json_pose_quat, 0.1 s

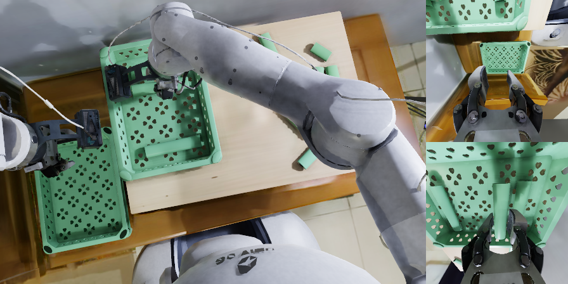R 482 91 288, 0 24 -97, 100 0 0, 29. L 359 291 366, 0 -21 -98, -100 1 0, 40. Camera 201 27 1153, 15 -3 -99, -20 -98 0
{"right": {"position": [0.482, 0.091, 0.288], "rotation": [0.087, -0.703, -0.701, -0.088], "gripper": 0.029}, "left": {"position": [0.359, 0.291, 0.366], "rotation": [0.075, 0.700, -0.706, 0.073], "gripper": 0.040}}

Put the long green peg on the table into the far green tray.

{"right": {"position": [0.481, 0.090, 0.268], "rotation": [0.087, -0.704, -0.700, -0.084], "gripper": 0.000}, "left": {"position": [0.361, 0.295, 0.367], "rotation": [0.075, 0.702, -0.705, 0.074]}}
